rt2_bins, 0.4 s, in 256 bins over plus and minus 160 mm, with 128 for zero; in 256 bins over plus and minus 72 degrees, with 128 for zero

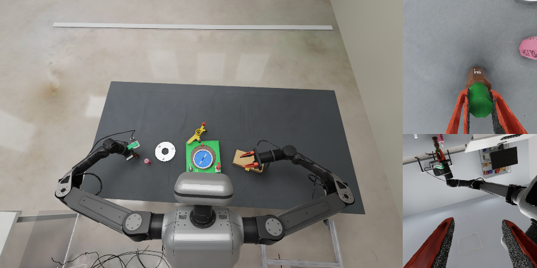R 300 -199 299, -20 97 -12, -96 -17 23, 49. L 382 461 79, 10 -14 -98, -83 -56 -1, 20. Camera 78 5 1225, 37 1 -93, 3 -100 0

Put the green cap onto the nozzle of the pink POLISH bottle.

0 128 128 128 128 128 128 124 127 127 137 128 128 127 220
